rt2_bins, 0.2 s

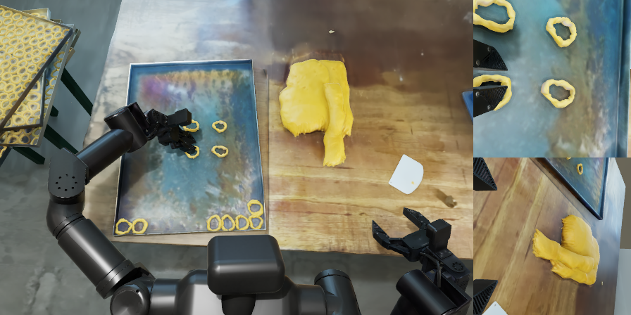R 268 -439 192, 74 33 -58, 40 -92 -1, 103. L 536 195 31, 6 -50 -87, -99 -13 1, 19. Camera 37 13 1165, 37 1 -93, 5 -100 1

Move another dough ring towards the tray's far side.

0 128 128 128 128 128 128 0 111 136 139 128 128 125 205
